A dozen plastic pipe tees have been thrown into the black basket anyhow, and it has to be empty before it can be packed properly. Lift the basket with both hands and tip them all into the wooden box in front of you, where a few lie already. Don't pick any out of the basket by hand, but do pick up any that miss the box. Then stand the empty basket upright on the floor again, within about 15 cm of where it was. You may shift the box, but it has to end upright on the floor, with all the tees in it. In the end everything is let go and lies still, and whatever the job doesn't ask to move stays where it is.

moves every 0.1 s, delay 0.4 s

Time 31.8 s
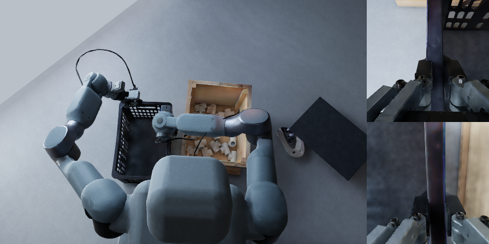C571 R479848351501599512600499496014e563746329 L448845392560580500497502400011e392748311

R498501498
R498500498
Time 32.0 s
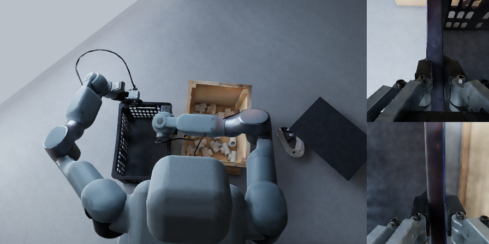C571 R478848351501599512600499496014e563746329 L448845392560580500497502400011e392748311

R498500498
R498501498
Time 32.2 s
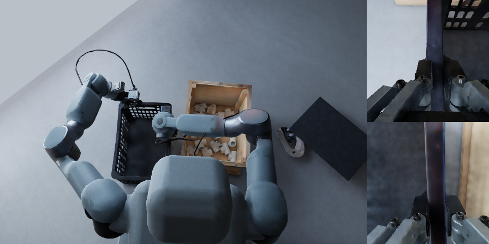C571 R478848350501599512600500496014e563747329 L447846392560580500497502400011e392748311

R498501498
R498500498
R498500498
R498501498
R498501499
R498500499
R498500498500500500537 L500500500499501500540
R498501498500500500537 L500500500499501500540
R500500501500499500531 L500499503500499500533
R503499504501500499512 L499497504501499500513
R503499504 L500497503
